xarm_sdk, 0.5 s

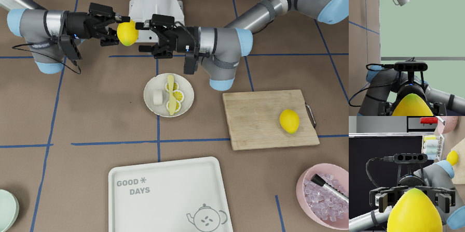R 345 -84 305, 6 100 -1, 0 -1 -100, 54. L 383 -59 304, -7 -100 0, 0 0 100, 88. Camera 854 -1 801, -41 7 -91, 6 100 5
right.set_servo_cartesian([344.8, -84.2, 304.8, -90.3, 0.0, -3.6])
right.set_gripper_position(527)
left.set_servo_cartesian([382.7, -58.7, 303.9, 90.2, 0.2, -3.8])
left.set_gripper_position(848)

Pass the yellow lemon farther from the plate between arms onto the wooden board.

right.set_servo_cartesian([344.8, -84.2, 304.7, -90.2, 0.0, -3.6])
right.set_gripper_position(141)
left.set_servo_cartesian([380.5, -89.8, 303.9, 90.2, 0.2, -3.8])
left.set_gripper_position(462)
